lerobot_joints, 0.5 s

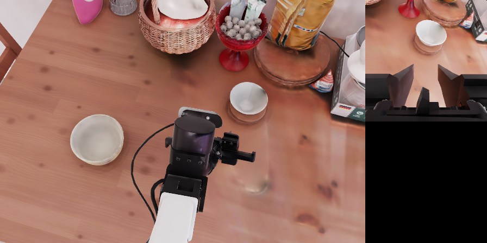R joints 3 96 53 3 16 -6, 447 -21 122, 75 -24 -62, -10 -96 26, 34. Camera 139 -14 766, 44 10 -89, 23 -97 0
{"j1.pos": 2.9, "j2.pos": 95.7, "j3.pos": 52.6, "j4.pos": 3.1, "j5.pos": 16.1, "j6.pos": -5.7, "grip.pos": 39}

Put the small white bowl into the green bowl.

{"j1.pos": 3.7, "j2.pos": 119.0, "j3.pos": 87.1, "j4.pos": -22.2, "j5.pos": 22.1, "j6.pos": -6.6, "grip.pos": 39}
